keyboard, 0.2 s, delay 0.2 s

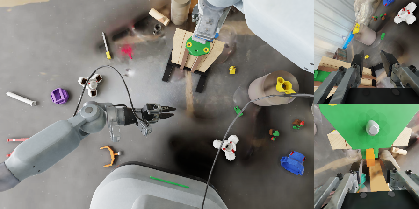R 126 599 303, 7 98 19, -95 0 32, 35. L 23 709 18, 94 34 9, -22 77 -60, 33. Camera 967, -5 100 7, 100 5 0

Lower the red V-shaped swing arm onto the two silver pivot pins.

R> a1 r9 s3 z2 L> a7 s5 e3 j2 z12
